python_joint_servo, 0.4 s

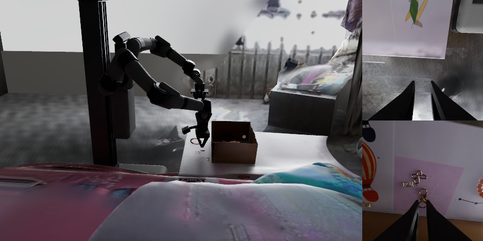R joints -55 27 -69 -80 -53 -51 -58, 419 -56 35, 0 1 -100, -17 98 1, 11. L joints -70 69 -75 -118 3 40 -65, 388 237 170, 0 1 -100, -100 -2 0, 20. Camera 485 -1816 819, -10 93 -34, 99 10 0
right.servo_j([-0.960, 0.464, -1.197, -1.388, -0.929, -0.886, -1.012])
right.gripper.move(0.011)
left.servo_j([-1.227, 1.197, -1.315, -2.065, 0.051, 0.701, -1.132])
left.gripper.move(0.020)

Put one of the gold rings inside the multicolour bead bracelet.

right.servo_j([-0.972, 0.421, -1.220, -1.422, -0.870, -0.838, -1.082])
right.gripper.move(0.009)
left.servo_j([-1.225, 1.256, -1.318, -2.046, 0.046, 0.622, -1.129])
left.gripper.move(0.021)
